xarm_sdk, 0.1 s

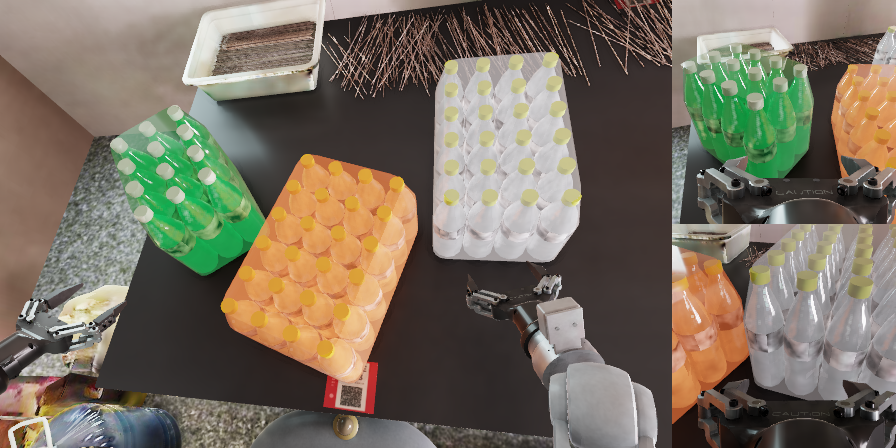R 419 -324 152, 77 22 -59, 27 -96 0, 101. L 299 323 305, 79 -21 -57, -26 -97 -1, 101. Camera 154 -211 858, 43 23 -87, 11 -97 -21
right.set_servo_cartesian([418.9, -323.6, 151.6, -179.7, -53.5, 15.6])
right.set_gripper_position(850)
left.set_servo_cartesian([298.7, 323.1, 305.2, -179.4, -55.1, -15.6])
left.set_gripper_position(850)

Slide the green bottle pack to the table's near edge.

right.set_servo_cartesian([420.2, -320.2, 164.0, -179.7, -53.5, 15.6])
left.set_servo_cartesian([310.3, 326.5, 308.8, -177.5, -54.2, -18.5])
left.set_gripper_position(696)
